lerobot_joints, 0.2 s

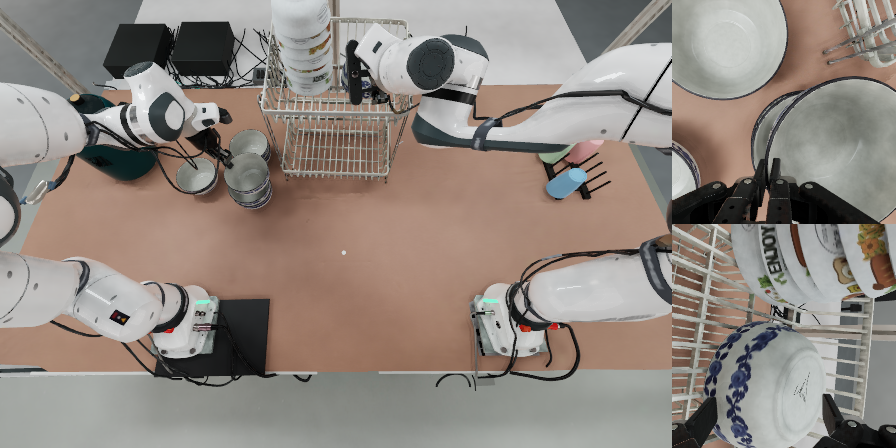R joints 0 7 43 -109 -58 148 -17, 582 -70 419, 76 17 -63, 62 11 77, 89. L joints -27 -2 15 -138 -16 134 30, 458 398 174, -7 -19 -98, -50 -84 20, 9. Camera -55 18 936, 36 1 -93, -1 -100 -2
{"right_j1.pos": -0.4, "right_j2.pos": 6.6, "right_j3.pos": 43.3, "right_j4.pos": -109.2, "right_j5.pos": -57.9, "right_j6.pos": 148.3, "right_j7.pos": -16.9, "right_grip.pos": 99, "left_j1.pos": -27.4, "left_j2.pos": -1.7, "left_j3.pos": 15.4, "left_j4.pos": -138.3, "left_j5.pos": -15.6, "left_j6.pos": 134.3, "left_j7.pos": 29.6, "left_grip.pos": 10}

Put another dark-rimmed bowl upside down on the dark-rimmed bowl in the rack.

{"right_j1.pos": -1.4, "right_j2.pos": 0.8, "right_j3.pos": 44.4, "right_j4.pos": -110.6, "right_j5.pos": -46.7, "right_j6.pos": 146.0, "right_j7.pos": -25.5, "right_grip.pos": 100, "left_j1.pos": -27.8, "left_j2.pos": -9.7, "left_j3.pos": 15.3, "left_j4.pos": -140.6, "left_j5.pos": -21.5, "left_j6.pos": 129.5, "left_j7.pos": 29.9, "left_grip.pos": 0}
